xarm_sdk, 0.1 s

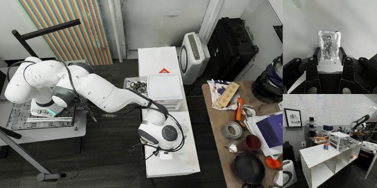R 678 -331 312, -2 0 -100, -76 -64 1, 40. Camera 559 -516 1403, 2 45 -89, 100 -6 -1
arm.set_servo_cartesian([678.0, -330.9, 312.2, 179.3, 0.6, -49.9])
arm.set_gripper_position(402)

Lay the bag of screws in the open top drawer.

arm.set_servo_cartesian([681.5, -331.5, 308.2, 179.8, 0.4, -49.9])
arm.set_gripper_position(2)
